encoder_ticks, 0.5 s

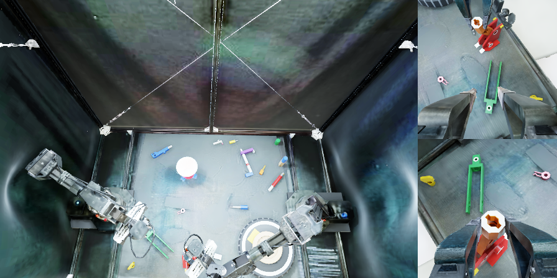R joints 31 31 -12 -55 55 101, -182 96 131, 36 68 -64, 79 -59 -18, 27. L joints -31 -43 43 1 57 -2, -120 251 222, -27 -47 -84, -87 50 0, 27. Camera -213 27 1238, 44 -1 -90, 1 -100 2
2401,2398,1910,1420,2671,3197,27,1701,1562,2535,2064,2696,2030,27

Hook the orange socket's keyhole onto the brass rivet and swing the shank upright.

2402,2412,1929,1401,2650,3226,0,1701,1562,2534,2064,2696,2030,27
